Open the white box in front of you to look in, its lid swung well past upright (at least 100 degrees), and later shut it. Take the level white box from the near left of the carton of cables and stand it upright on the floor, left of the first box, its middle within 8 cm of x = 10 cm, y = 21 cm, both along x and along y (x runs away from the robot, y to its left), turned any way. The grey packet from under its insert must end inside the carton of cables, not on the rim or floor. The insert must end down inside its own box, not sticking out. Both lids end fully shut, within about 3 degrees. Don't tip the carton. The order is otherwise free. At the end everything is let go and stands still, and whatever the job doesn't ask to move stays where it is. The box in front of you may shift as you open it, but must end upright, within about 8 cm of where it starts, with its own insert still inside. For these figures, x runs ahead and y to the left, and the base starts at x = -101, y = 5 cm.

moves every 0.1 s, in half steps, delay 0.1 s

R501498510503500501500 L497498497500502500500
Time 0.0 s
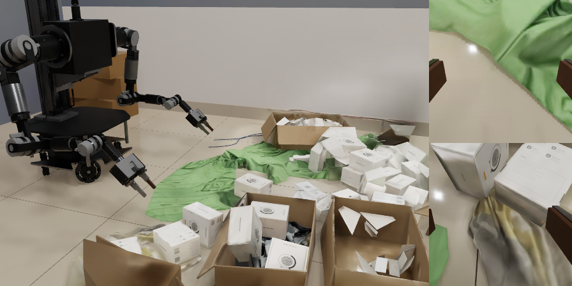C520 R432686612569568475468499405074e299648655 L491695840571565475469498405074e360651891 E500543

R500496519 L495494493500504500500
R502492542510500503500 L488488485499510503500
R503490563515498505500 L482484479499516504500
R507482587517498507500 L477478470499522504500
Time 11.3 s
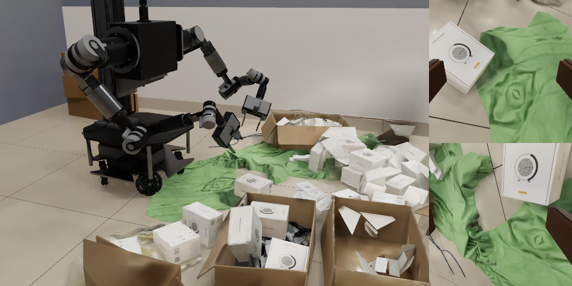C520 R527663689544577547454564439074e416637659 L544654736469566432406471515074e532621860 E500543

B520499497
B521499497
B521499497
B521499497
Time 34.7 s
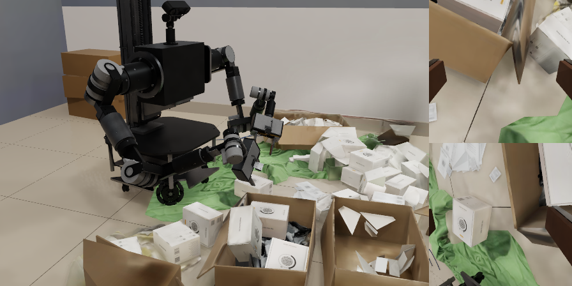C520 R542665607537576553464565433074e440647570 L552657656479566428404470501074e547659772 E500543

B521497488
B521498488
B520498488
B520498488
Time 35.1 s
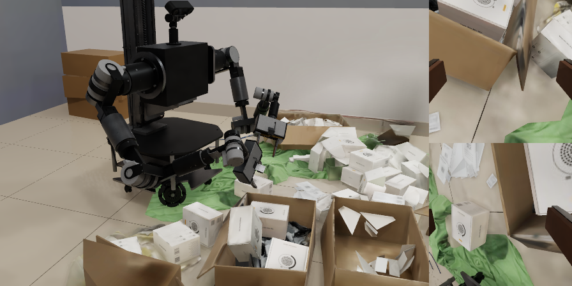C520 R543665602538576552462565434074e441647567 L555657651477566429405470503074e552659766 E500543

B520497488
B521497488
B521497488
B521497488
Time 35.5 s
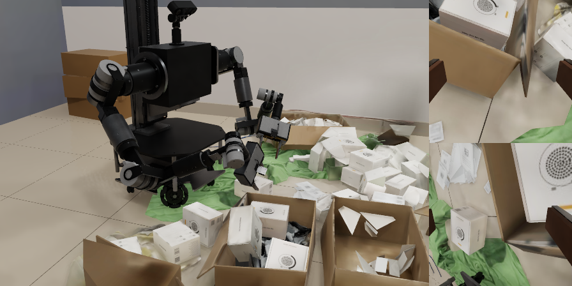C520 R544665597540576551461565434074e441647564 L557657645476566429405470505074e556659761 E500543

B521497488
B521497488
B521497488
B520497488
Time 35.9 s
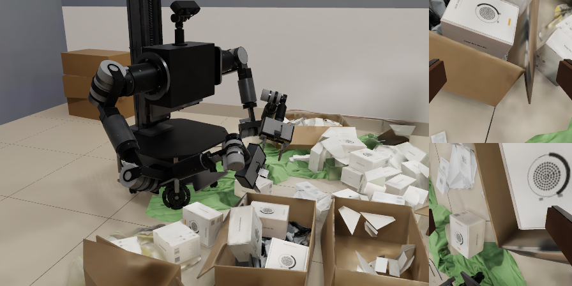C520 R546665591541576551459565435074e442647561 L559657639474566430405470507074e561659755 E500543

B520497489
B520498489
B521498488
B521498488
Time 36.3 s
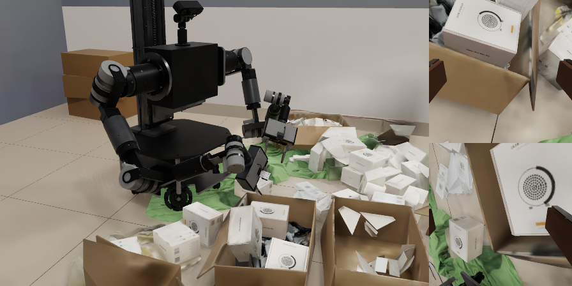C520 R547665586542576550458565436074e442647558 L561657634473566430405470509074e566659750 E500543

B521497488
B521497488
B521497488
B521497488
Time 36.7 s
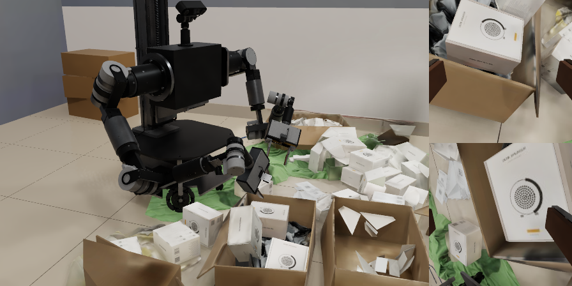C520 R548665581543576549457565437074e443647555 L563657628471566431405470511074e570659744 E500543

B521497488
B520497488
B520498488
B520498488
